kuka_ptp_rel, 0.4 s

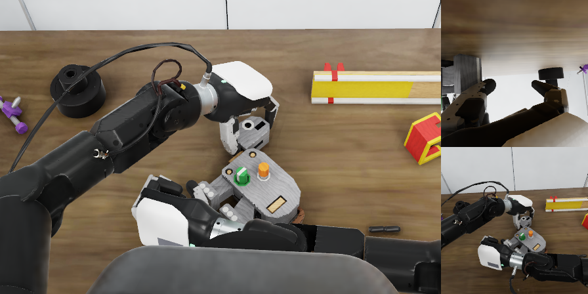R joints -43 -13 81 0 -115 5 9, 418 126 47, 86 17 -48, -15 99 8, 55, tips -5 103 186, -5 176 181, -14 122 115, -33 124 111, -52 127 109. L joints -51 17 -59 32 20 -2 -23, 528 -8 29, -22 -17 -96, 69 -72 -3, 63, tips 9 100 184, 8 182 179, 17 123 114, 36 124 110, 55 127 108. Camera -5 -6 864, 52 5 -85, 0 -100 -6

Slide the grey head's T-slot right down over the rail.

R: PTP_REL {A1 0.00, A2 -0.07, A3 -0.02, A4 0.13, A5 0.03, A6 0.07, A7 -0.18}
R: GRIP(60.2)
L: PTP_REL {A1 0.22, A2 0.03, A3 -0.11, A4 -0.02, A5 0.09, A6 -0.03, A7 0.21}
L: GRIP(45.5)
